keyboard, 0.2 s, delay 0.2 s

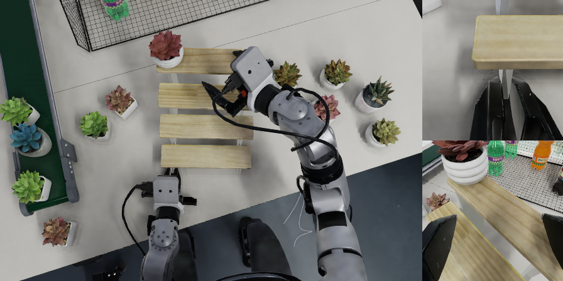R 20 618 278, -67 37 64, 69 0 72, 78. L -86 815 125, 3 43 90, 100 1 -3, 8. Camera 825, 0 97 23, 100 0 0

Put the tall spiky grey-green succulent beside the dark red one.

R> d48 f5 s8 e1 l1 L> x8
